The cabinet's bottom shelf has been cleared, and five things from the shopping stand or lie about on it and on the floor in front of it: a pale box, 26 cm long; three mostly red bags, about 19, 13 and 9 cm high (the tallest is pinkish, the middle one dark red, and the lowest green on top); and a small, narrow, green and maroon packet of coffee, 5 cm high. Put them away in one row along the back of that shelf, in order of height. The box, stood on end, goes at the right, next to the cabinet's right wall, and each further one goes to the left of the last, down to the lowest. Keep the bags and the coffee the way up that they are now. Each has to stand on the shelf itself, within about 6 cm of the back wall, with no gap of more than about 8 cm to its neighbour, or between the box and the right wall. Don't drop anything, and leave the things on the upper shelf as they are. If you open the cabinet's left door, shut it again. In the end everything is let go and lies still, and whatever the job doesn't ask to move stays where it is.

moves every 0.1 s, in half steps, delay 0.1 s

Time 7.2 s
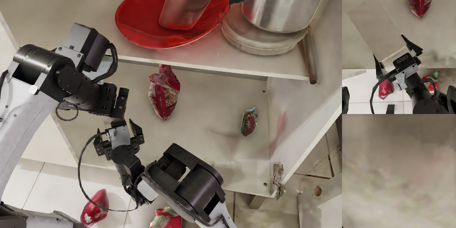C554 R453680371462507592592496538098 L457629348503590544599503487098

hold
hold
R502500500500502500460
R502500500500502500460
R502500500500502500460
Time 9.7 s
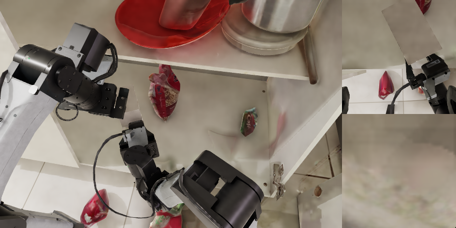C554 R472676365475521594595489528053 L457629348503590544599503487098

R598438513510522510490
R594438516510520510490
R591442521510518508490
R588442525512518508490
R582442526514516508490
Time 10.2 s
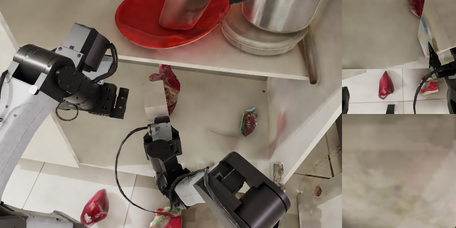C554 R491675368488523596598487515053 L457629348503590544599503487098

R579444533514514508490
R578442537514512508490
R574440540516512507490
R567438547518512509490
R562436554520512509490
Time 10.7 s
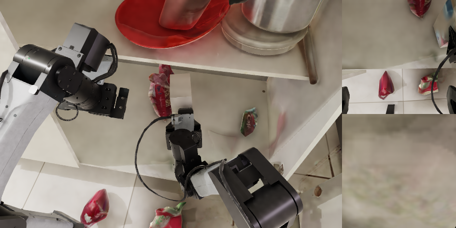C554 R509675376499524597599487504053 L457629348503590544599503487098

R557434561522510508490
R555438572522510508490
R551446574520508509490
R549448573520508509490
R546444575522508508490
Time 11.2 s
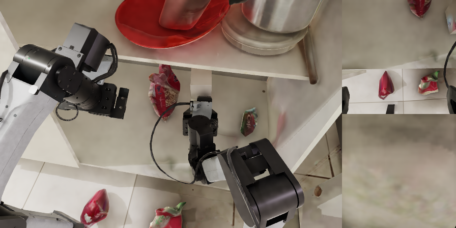C554 R522674387508521597599489494053 L457629348503590544599503487098

R544440580522506508490
R544438580522506508490
R546438579524506508490
R547442581522504508490
R544446578522504508490
